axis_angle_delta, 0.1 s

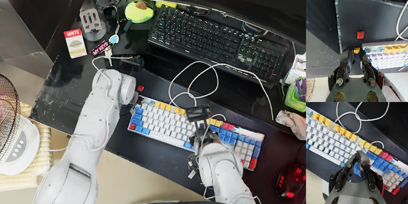R 394 -142 46, 56 8 -82, 13 -99 0, 0. L 512 66 24, 9 -15 -98, -38 -92 11, 13. Camera 194 19 1327, 23 -2 -97, -7 -100 0

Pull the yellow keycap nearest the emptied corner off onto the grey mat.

right position: -0.6 -0.3 -1.0; rotation: -0.31 0.95 0.00 1.7
left position: 0.3 0.0 0.1; rotation: 0.38 -0.92 -0.06 0.5; gripper: 0.0
